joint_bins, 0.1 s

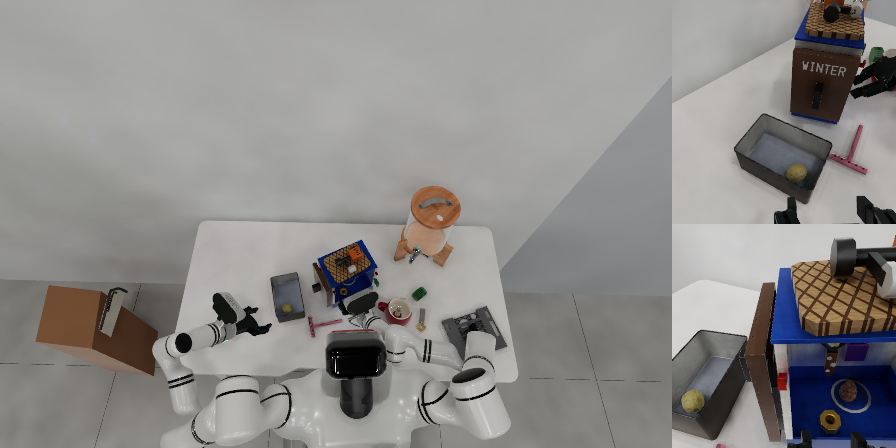R joints 26 109 -151 -99 -11 56 68, 362 -8 90, 62 32 -71, 41 -91 -6, 40. L joints 10 -101 69 105 -72 -88 60, 285 268 160, 42 -49 -77, -76 -66 0, 62. Camera -93 44 1396, 50 -1 -87, -3 -100 0

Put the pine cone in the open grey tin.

122 131 128 140 111 119 135 167 128 128 128 128 128 128 128 255
